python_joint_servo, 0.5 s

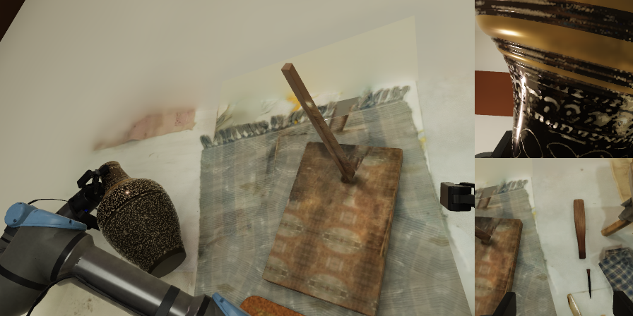R joints -74 -55 -111 -78 84 15, 378 -279 447, 47 0 -88, 0 -100 -1, 88. L joints -15 -149 -59 -154 25 267, 519 693 137, 74 -67 0, -5 -5 -100, 88. Camera 153 -188 982, 40 45 -80, 21 -90 -39
right.servo_j([-1.287, -0.962, -1.935, -1.355, 1.465, 0.257])
right.gripper.move(0.088)
left.servo_j([-0.266, -2.599, -1.027, -2.682, 0.439, 4.653])
left.gripper.move(0.088)

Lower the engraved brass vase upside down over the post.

left.servo_j([-0.283, -2.540, -1.097, -2.667, 0.422, 4.554])
left.gripper.move(0.048)
